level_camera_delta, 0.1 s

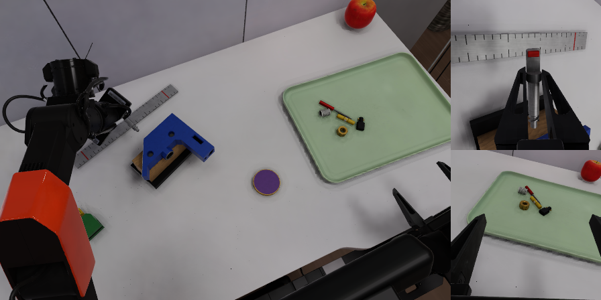R 359 567 197, -47 5 88, 87 -18 47, 94. L -227 606 360, 7 83 56, 62 -47 63, 13. Camera 687, 0 91 41, 100 0 0

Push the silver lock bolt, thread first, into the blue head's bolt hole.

L507495496502497499487
